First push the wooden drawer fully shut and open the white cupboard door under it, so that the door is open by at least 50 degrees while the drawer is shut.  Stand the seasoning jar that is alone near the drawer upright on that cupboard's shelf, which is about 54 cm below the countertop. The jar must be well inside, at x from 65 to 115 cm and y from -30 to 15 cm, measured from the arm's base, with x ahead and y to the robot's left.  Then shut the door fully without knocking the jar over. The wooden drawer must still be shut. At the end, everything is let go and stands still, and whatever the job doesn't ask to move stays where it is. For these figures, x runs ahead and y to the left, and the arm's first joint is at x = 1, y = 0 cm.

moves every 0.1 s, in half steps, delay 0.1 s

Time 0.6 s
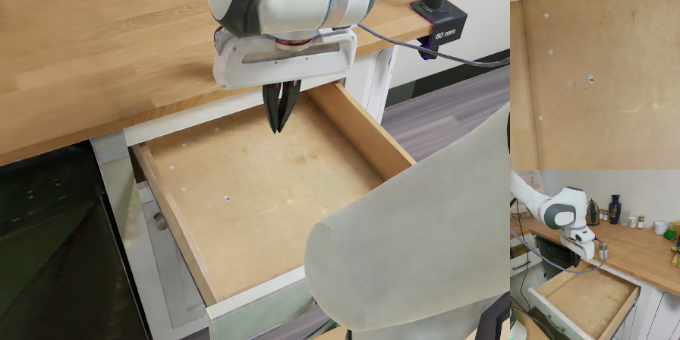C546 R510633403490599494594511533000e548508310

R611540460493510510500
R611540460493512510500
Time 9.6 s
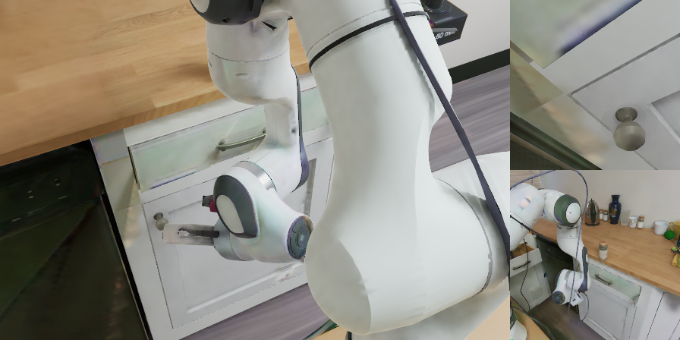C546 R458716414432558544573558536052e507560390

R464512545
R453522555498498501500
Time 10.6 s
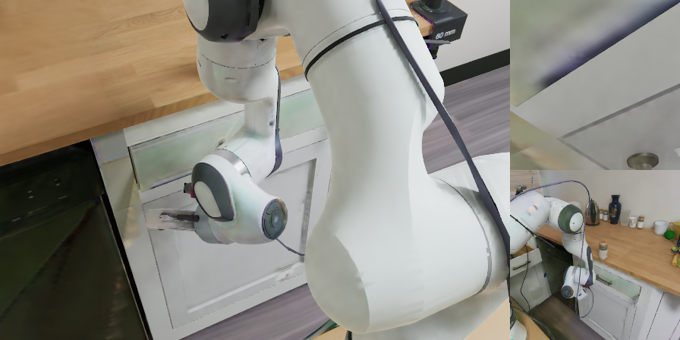C546 R448721425431558543572559536029e506567392

R497504499500500500495
R497504499500500500495
R497504499500500500505
R497504499
R497504499
R497504499
R497504499
R497504499
R497504499
R497504499
R501504493497498499500
R504504485497496497500
R515504466496490495500
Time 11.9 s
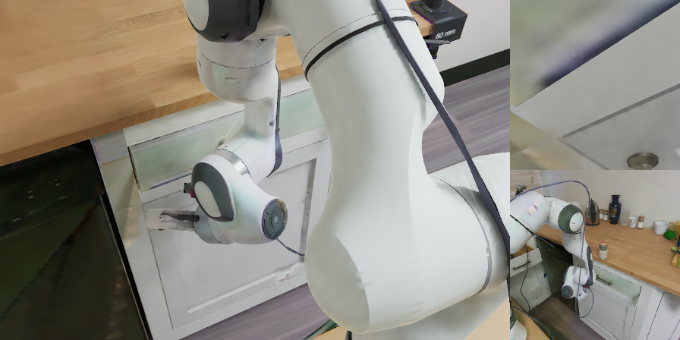C546 R448721425431559542572559536029e506567392

R526504451495484494500
R541504431491478491500
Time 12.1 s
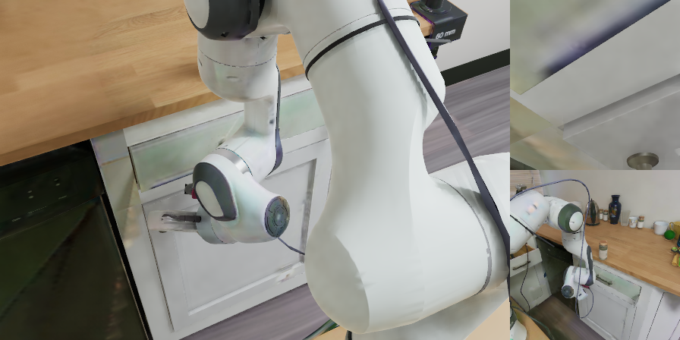C546 R450721422430560539572558539029e506566391

R548504423490474487500
R560504415489468485500
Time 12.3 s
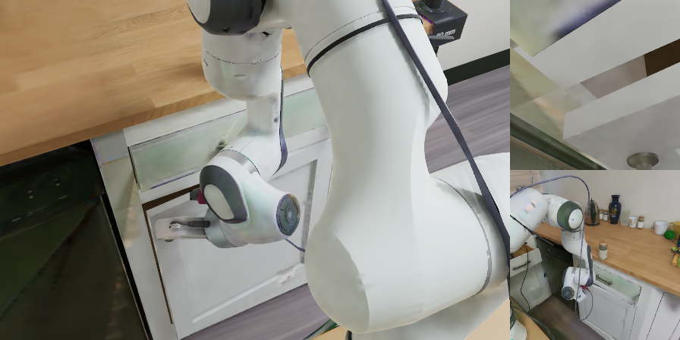C546 R454721416430564532570556543029e507564391

R566504414489466485500
R573504415489466485500
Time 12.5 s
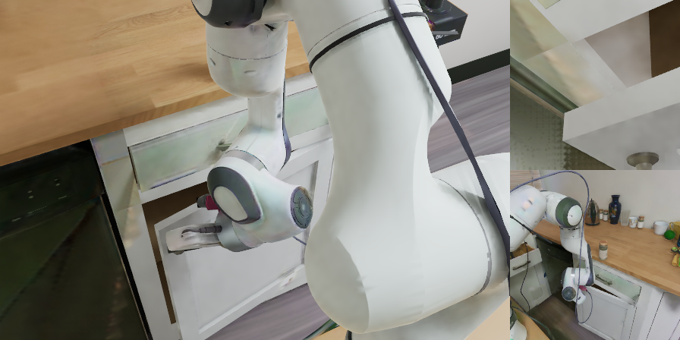C546 R460721407430568521568554550029e508561390

R577502418488468484500
R581502423490468483500
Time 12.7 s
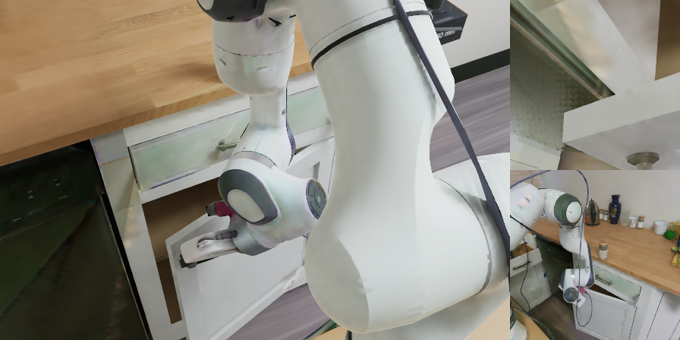C546 R467721399432573510564552556029e509559390

R584502428490468483500
R586502434492468484500
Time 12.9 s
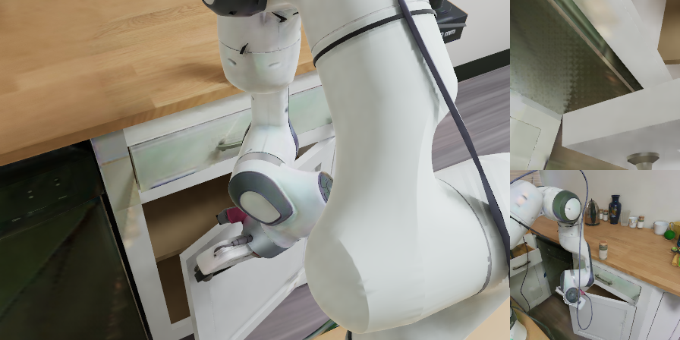C546 R476721392436577500560550562029e510557389

R588502437492468484500
R592502442492470484500
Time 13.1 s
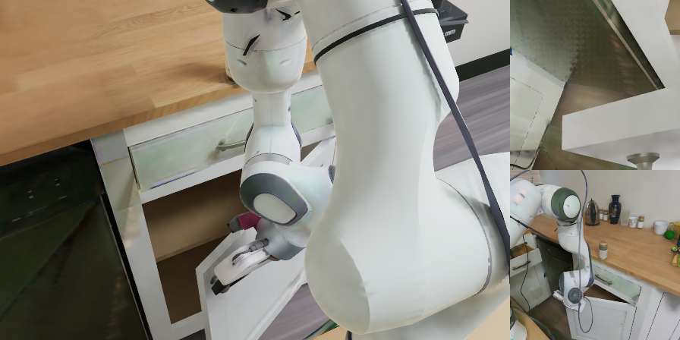C546 R484722385441580491556548568029e510555389

R596500445492470484500
R599500452492470484500
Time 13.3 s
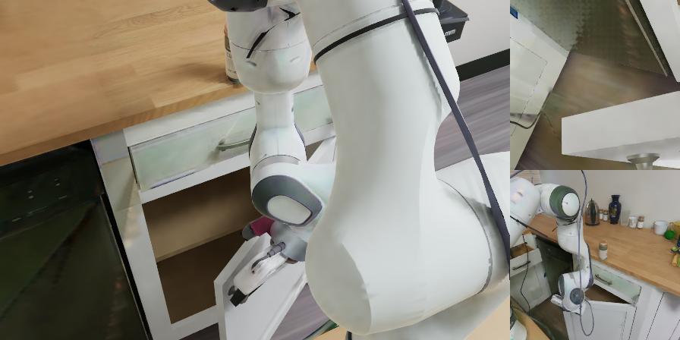C546 R494722379448583483550547573029e510554388

R599500456492468484500
R600500463494470483500
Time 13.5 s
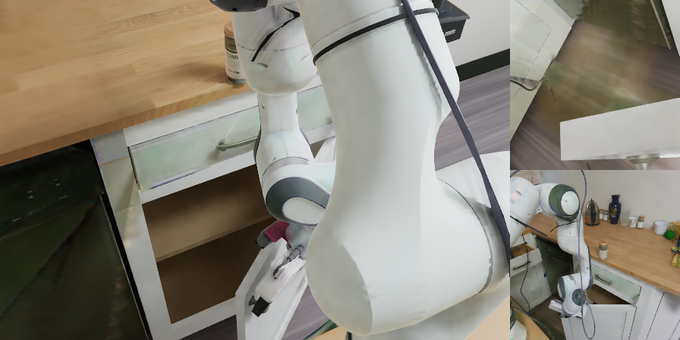C546 R504722375455586475544546577029e510554388

R599500467495470485500
R600500474497472484500
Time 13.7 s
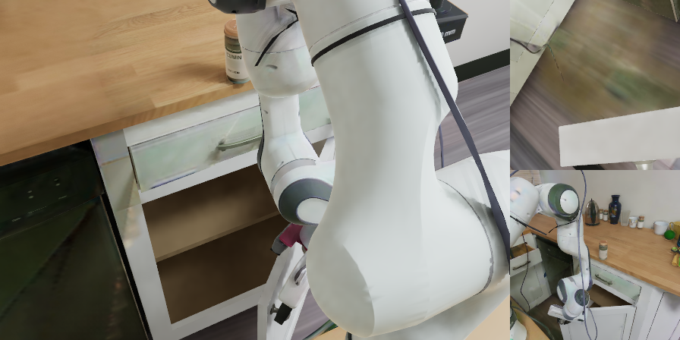C546 R514722371464588469538544581029e510554388

R600500478497472484500
R584500486499476487500
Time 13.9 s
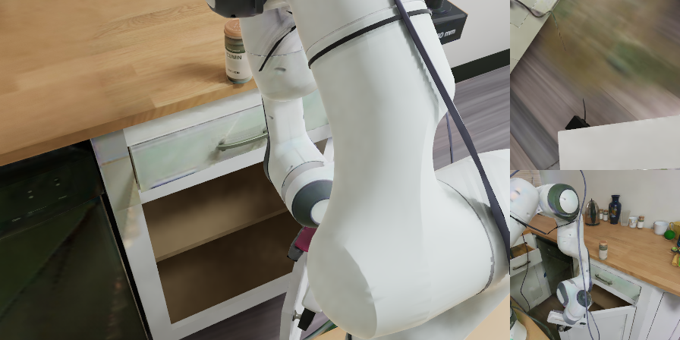C546 R525722368472589465532543584029e510555389

R568498490498482490500
R544498495499490494500
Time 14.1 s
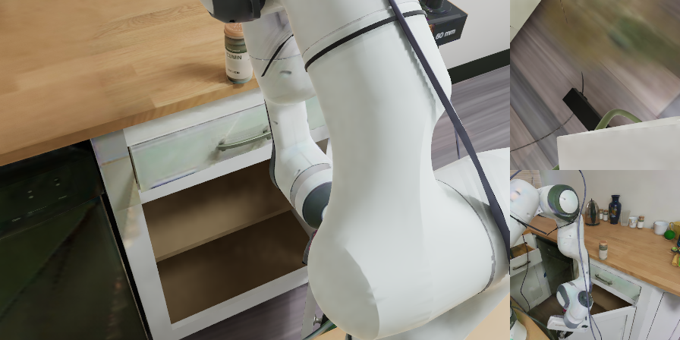C546 R533722367479590462526542587029e509556389

R530498497500492496500
R513498499
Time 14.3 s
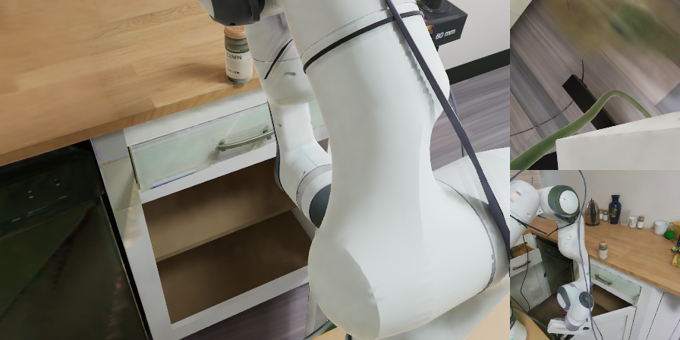C546 R537722366483591461524542588029e509557389

R504498500
hold
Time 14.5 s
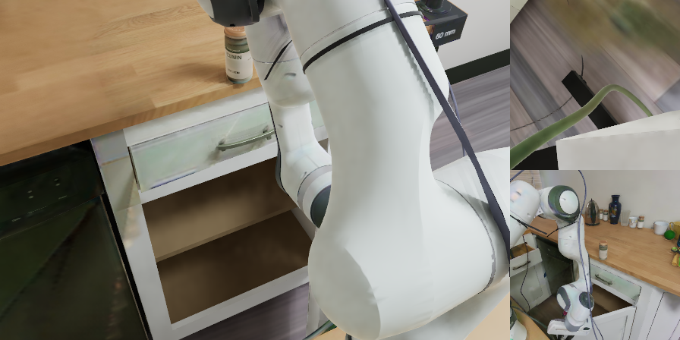C546 R538722366483591461523542588029e509557389

hold
R500498500498500501521
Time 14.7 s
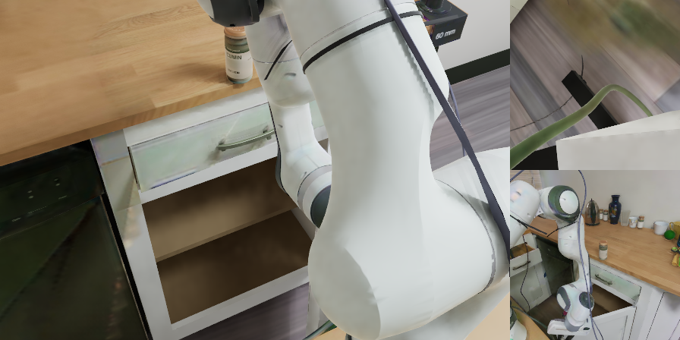C546 R538722366483591461523542588029e509557389

R500498500498500501521
R499498498500502500513
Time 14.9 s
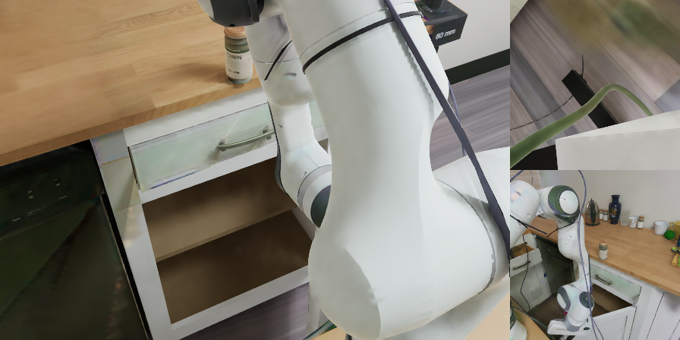C546 R538722366484591461523542588042e509557389

hold
hold
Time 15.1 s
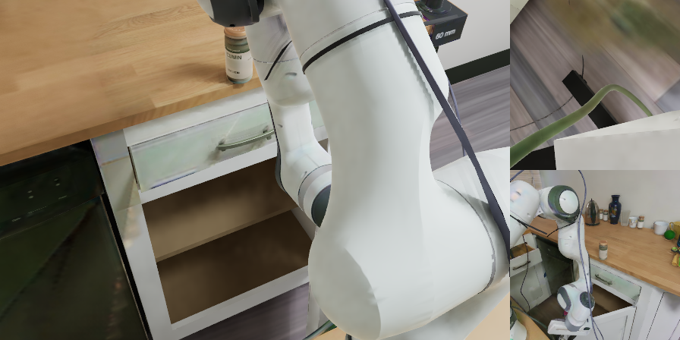C546 R538722367483591461523542588049e509557389

hold
hold
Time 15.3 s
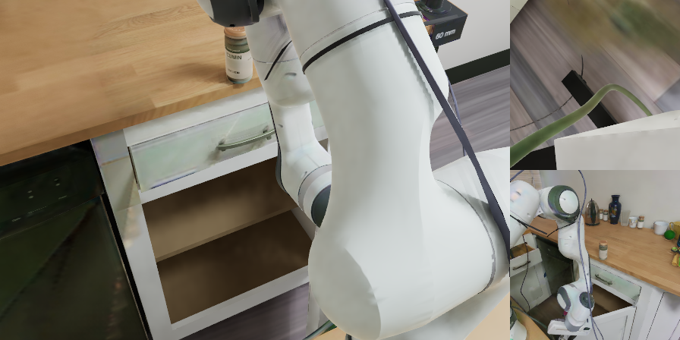C546 R538722366483591461523542588050e509557389

R503480503500500500505
R505460506500500500505
R502422523502506504500
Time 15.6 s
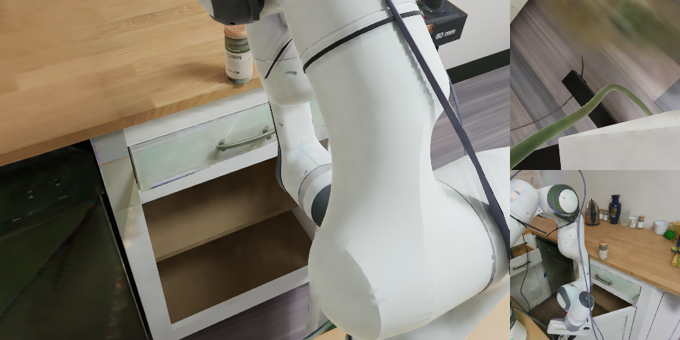C546 R539720367484591461523542588053e509555388

R494402534504510509500
R483396550510518513525
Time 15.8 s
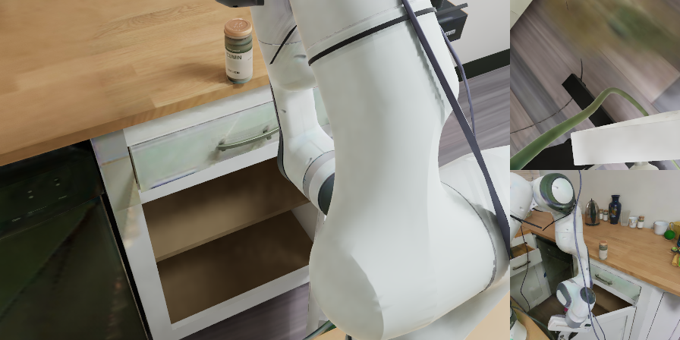C546 R538712370481591463525541588054e512546384

R477406555513522514525
R464420565515526517513
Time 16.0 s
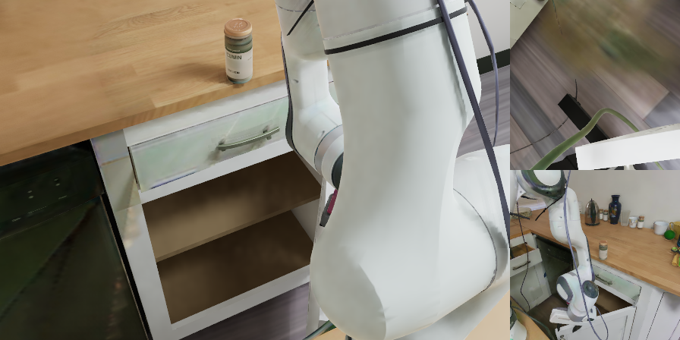C546 R536701376474592469529538588072e517535377

R457426573516530521500
R453428579521534521500
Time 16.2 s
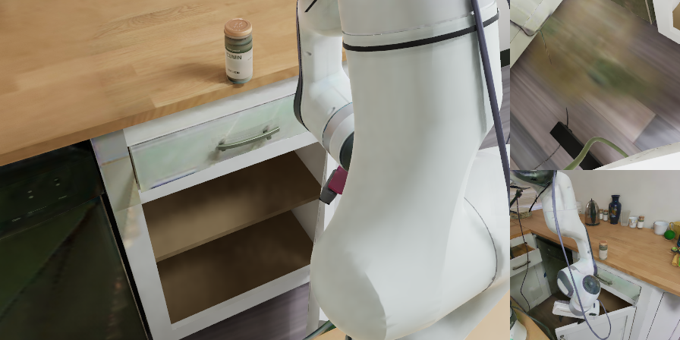C546 R532693383465591478536535587079e522527370

R453430579522534523500
R449430576522534523500
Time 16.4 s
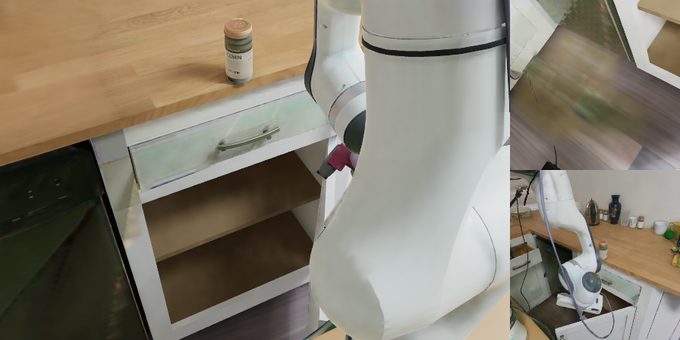C546 R527685392456589490544531584079e528521364

R450430578522534523500
R457424575524530520500
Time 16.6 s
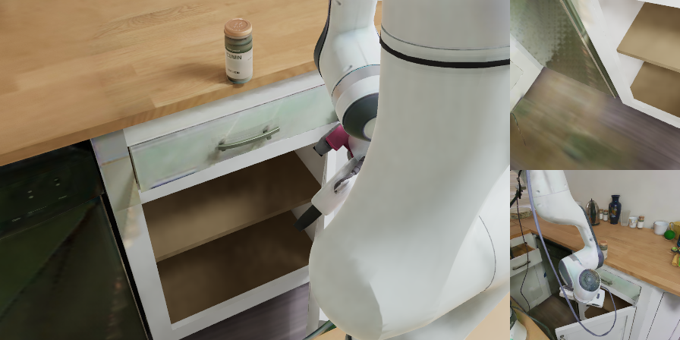C546 R522678401448585503552529580079e532517358

R458418570526526519500
R462410566528522518500
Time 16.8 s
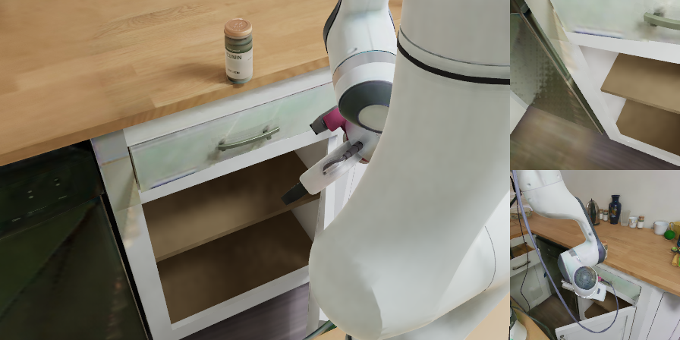C546 R517670409443581517558525577079e536513352

R465406562531520514500
R470400560532516512500
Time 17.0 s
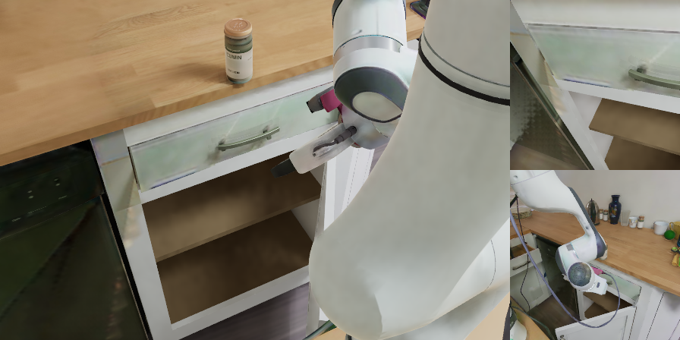C546 R513660416440574530563521575079e540511344

R471396555534514511500
R472394555535514513500
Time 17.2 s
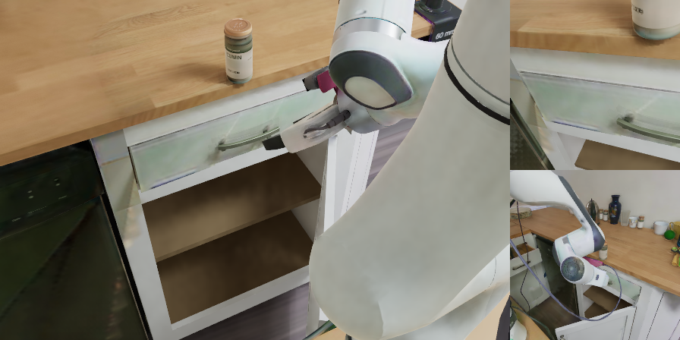C546 R510649423439567542566515573079e544509336

R473396556535514513500
R476408548531512510500
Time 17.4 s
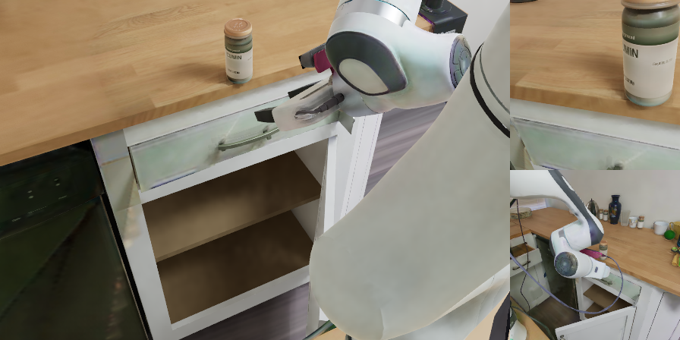C546 R507638429438558553569509572079e548508329

R479418545526512508500
R488446532518508505500
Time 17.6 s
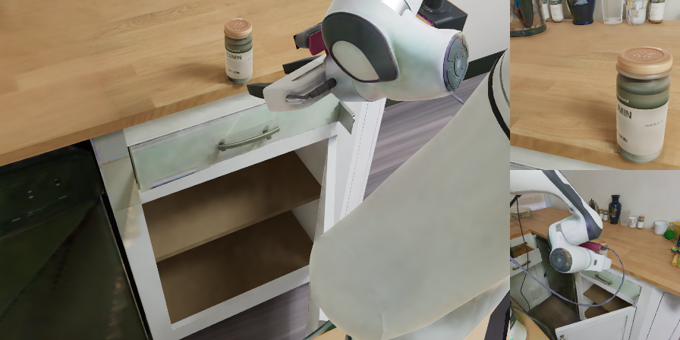C546 R504628434438550561572504569079e550508324

R492466521512504503500
R500488509
